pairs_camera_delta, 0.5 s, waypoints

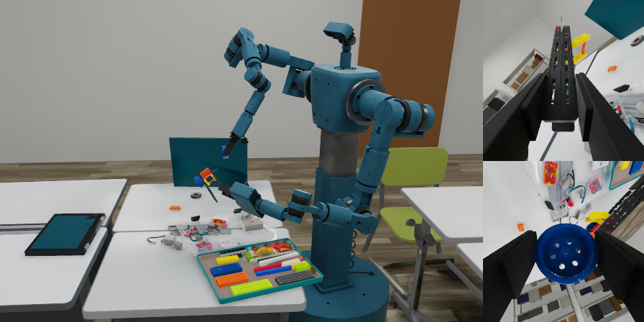R -56 -39 1804, -49 87 -3, 7 0 -100, 48. L -62 105 1654, -78 -27 57, 36 55 75, 24. Camera 876, 0 -94 -34

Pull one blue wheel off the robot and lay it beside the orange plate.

R: position x=-1 y=-1 z=+0 rotation rx=-19.5 ry=+34.2 rz=-0.9 grip=-42 | L: position x=-1 y=+0 z=+1 rotation rx=+46.9 ry=+16.4 rz=-34.7 grip=-24
